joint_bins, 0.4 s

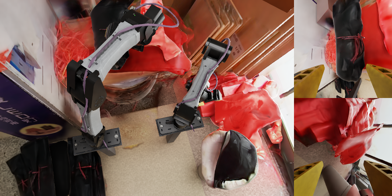R joints -40 139 25 44 40 -34, 117 -428 278, -22 -66 -72, -14 -71 70, 93. L joints -48 105 104 -78 -45 -24, 335 -6 665, 62 37 -70, -13 -82 -55, 94. Camera -198 11 1313, 37 -9 -93, -22 -98 0

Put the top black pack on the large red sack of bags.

128 126 128 138 141 136 254 128 128 128 129 128 128 254
